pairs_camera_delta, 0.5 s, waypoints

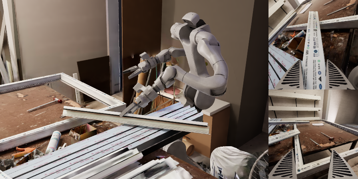R -55 -108 2149, -88 45 -17, -34 -34 88, 119. L -60 157 1759, -75 66 10, 29 18 94, 82. Camera 887, 0 -94 -34

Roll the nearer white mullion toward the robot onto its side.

L: position x=+4 y=-4 z=+20 rotation rx=-18.7 ry=-1.0 rz=+6.5 grip=-40
